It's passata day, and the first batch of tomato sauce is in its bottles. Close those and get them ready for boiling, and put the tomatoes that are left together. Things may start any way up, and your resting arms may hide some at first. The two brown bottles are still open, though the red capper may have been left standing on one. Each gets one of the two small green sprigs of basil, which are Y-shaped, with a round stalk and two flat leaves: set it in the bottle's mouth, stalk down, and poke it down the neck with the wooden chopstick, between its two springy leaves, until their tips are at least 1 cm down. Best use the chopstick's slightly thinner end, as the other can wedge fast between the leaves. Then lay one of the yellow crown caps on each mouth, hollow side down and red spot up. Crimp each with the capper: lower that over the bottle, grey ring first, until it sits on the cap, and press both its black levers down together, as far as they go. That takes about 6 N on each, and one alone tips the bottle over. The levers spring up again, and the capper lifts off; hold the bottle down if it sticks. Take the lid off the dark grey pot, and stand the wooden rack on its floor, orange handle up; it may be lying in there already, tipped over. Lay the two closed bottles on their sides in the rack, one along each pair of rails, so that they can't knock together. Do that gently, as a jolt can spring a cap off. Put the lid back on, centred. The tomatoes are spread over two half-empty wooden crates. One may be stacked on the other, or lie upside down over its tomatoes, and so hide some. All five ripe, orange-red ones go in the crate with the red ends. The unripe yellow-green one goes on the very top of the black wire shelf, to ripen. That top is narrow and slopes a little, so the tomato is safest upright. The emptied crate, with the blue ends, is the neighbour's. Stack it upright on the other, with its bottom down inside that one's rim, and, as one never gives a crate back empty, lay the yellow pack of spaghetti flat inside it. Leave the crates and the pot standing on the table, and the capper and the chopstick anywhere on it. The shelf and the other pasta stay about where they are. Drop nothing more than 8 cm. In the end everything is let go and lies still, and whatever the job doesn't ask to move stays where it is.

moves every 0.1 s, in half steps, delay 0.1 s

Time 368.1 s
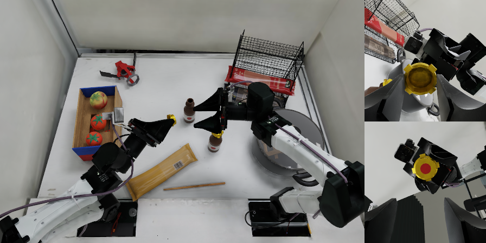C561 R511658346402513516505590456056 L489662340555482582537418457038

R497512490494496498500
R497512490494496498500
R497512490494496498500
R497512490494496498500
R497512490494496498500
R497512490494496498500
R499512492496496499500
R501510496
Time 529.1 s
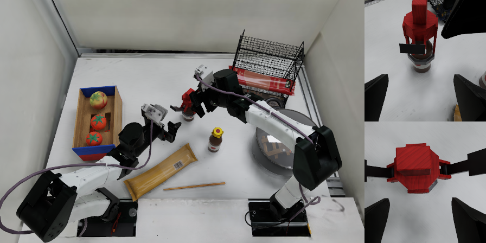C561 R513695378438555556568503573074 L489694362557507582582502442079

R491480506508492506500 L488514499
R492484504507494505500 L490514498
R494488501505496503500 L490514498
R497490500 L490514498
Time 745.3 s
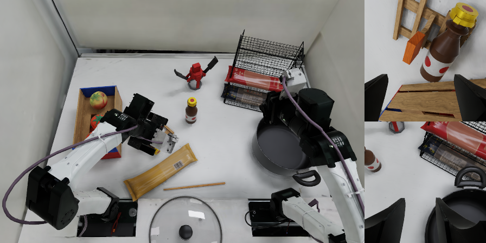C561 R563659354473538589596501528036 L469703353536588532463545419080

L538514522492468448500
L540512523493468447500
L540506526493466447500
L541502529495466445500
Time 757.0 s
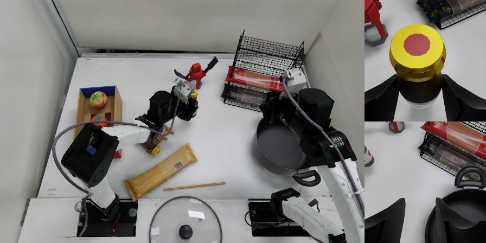C561 R563659354473538589596501528036 L510702383566525571573502431050

L503492502
L503492502
L504492501
L504492501
L503492502
L503492502
L503492502
L503492502
L499494502503504502490
L493494503501504508490
L488494499501510520490
L482496495498516530490
L476502488497520539490
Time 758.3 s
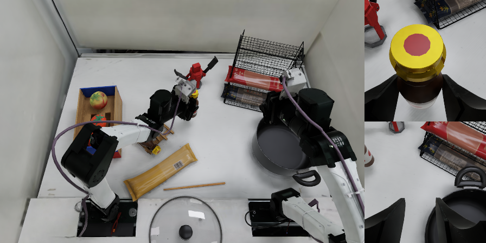C561 R563659354473538589596501528036 L510701383568526569570505429050

L469512485495522545490
L464526482493522549490
L463536479491524552490
L461538475488524552490
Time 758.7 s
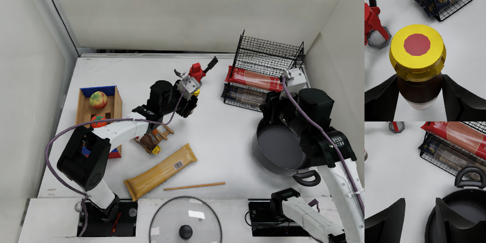C561 R563659354473538589596501528036 L508697383569536563562517423050

L461536475487524554490
L461536472487526554490
L463540469487526554490
L461550468484526555490
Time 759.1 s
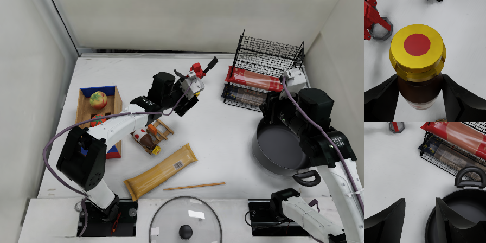C561 R563659354473538589596501528036 L506695382566550556549528417050

L460560467482526558490
L457566467480524559490
L453568470481522562490
L451566466481522562490
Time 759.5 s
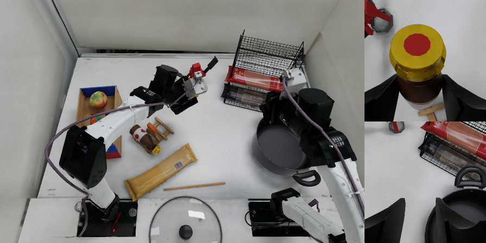C561 R563659354473538589596501528036 L503694381561562549534535413050

L452562464481524562490
L452560464481524562490
L449560464481524562490
L448558463480524564490
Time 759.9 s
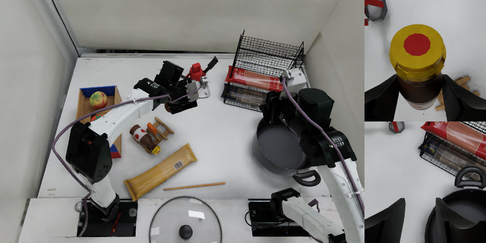C561 R563659354473538589596501528036 L500694380551575543518539410050

L444558461480524564490
L443554460479524566490
L441552459479524566490
L440550460480524567490
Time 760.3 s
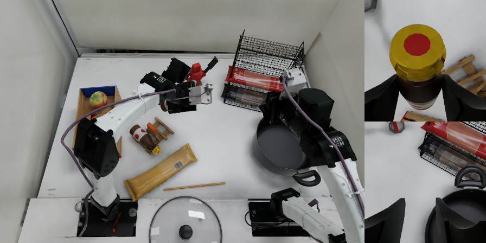C561 R563659354473538589596501528036 L497695379539584537501540408050

L438550459480524567490
L437548458479524568490
L434546459479524568490
L433544460477524567490
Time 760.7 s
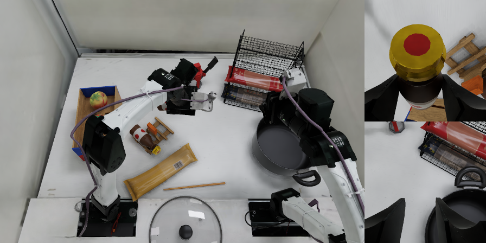C561 R563659354473538589596501528036 L495696377525591533484537409050

L431544459476526569490
L430544461471528565490
L431546459468532563490
L431548459465534561490
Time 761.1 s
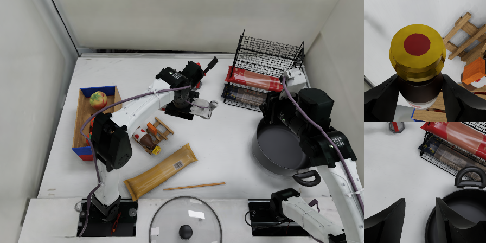C561 R563659354473538589596501528036 L492698376510595528468530410050

L431548456465536561490
L432546457463536560490
L433544456463538560490
L432542457462536559490
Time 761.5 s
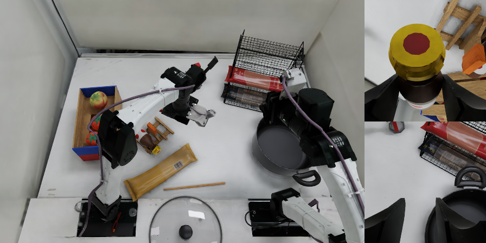C561 R563659354473538589596501528036 L489701375499598520452518414050

L433538456462536559490
L437532458465530554490
L437530458466528552490
L437528458466528552490
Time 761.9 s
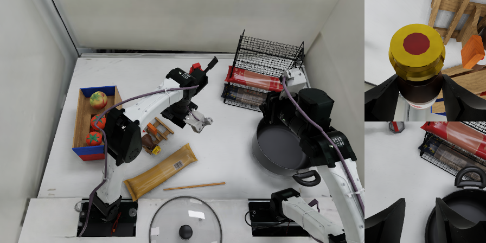C561 R563659354473538589596501528036 L488704374490599514440506420050

L437526458466526552490
L438526459467524550490
L438522459468522549490
L440518460472518544490
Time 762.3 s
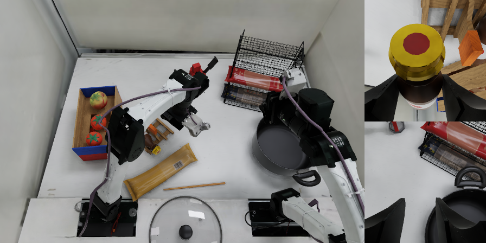C561 R563659354473538589596501528036 L486706373484598511433497426050

L443514463474514540490
L446514462475510539490
L446514462476510537490
L446514462476508537490
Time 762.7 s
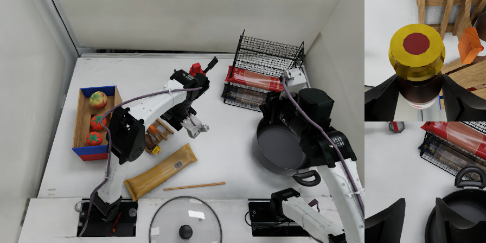C561 R563659354473538589596501528036 L486706373481598510431494428050

L446514462476508537490
L446514462476508537490
L446514462476508537490
L446514462475508536490
L446514462475508536490
L447514461475506536490
L448514463478506536490
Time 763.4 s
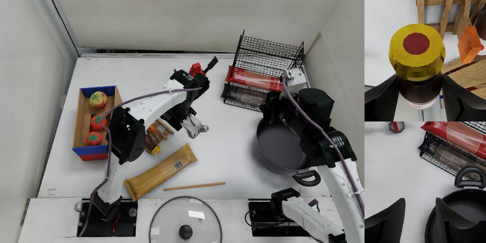C561 R563659354473538589596501528036 L486706373481598510430494429050

L448514463478506536490
L448514463478506536490
L448514463478506536490
L448516463478506536490
L450514463477506533490
L455508463478504528490
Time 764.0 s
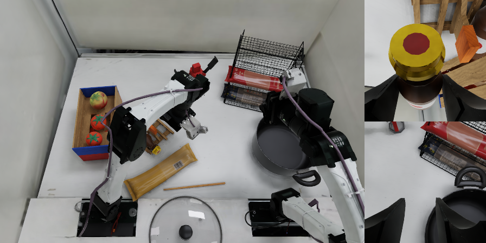C561 R563659354473538589596501528036 L485708373477597509430490429050

L459502464480504525490
L461502465481504523490
L462502466482504522490
L464502468481504521490
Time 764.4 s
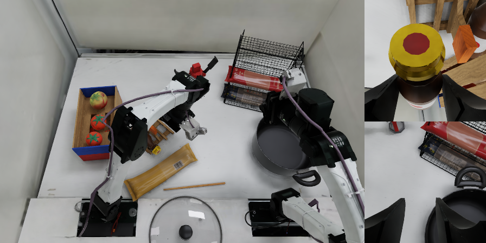C561 R563659354473538589596501528036 L484708373475596508430488430050

L464502468481504521490
L465502466481502521490
L464502465481502521490
L464508468482502522490
L464514468483502520490
L464528468483502520490
L466542469483504520490
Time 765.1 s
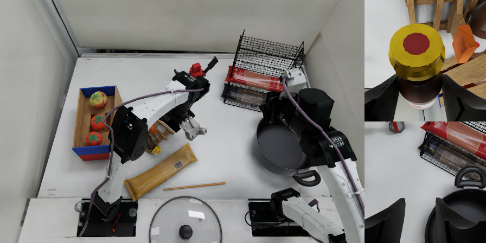C561 R563659354473538589596501528036 L484709373474596508430487430050

L466546472485504519490
L470544474486504517490
L471540475487502518490
L471534475487502518490
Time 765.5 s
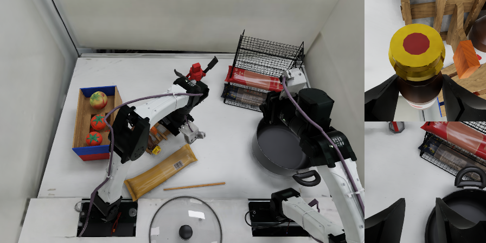C561 R563659354473538589596501528036 L483714372473596507430485431050

L470528474487502518490
L467526474485502519490
L463526472485500519490
L462526474485500519490
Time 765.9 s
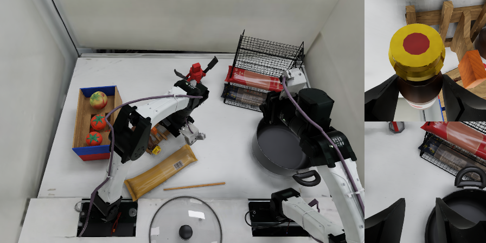C561 R563659354473538589596501528036 L484718373474596508429487431050

L459524471483500520490
L459524471483500520490
L459522471483500520490
L459518471483500520490
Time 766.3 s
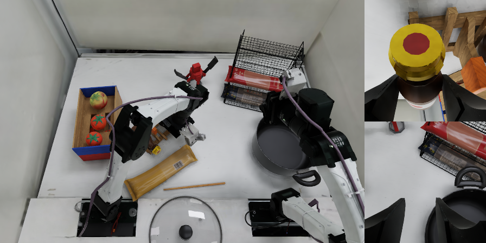C561 R563659354473538589596501528036 L484720373474596508429487431050

L459514471483500520490
L460512470483500520490
L459510469483500520490
L459510469483500520490
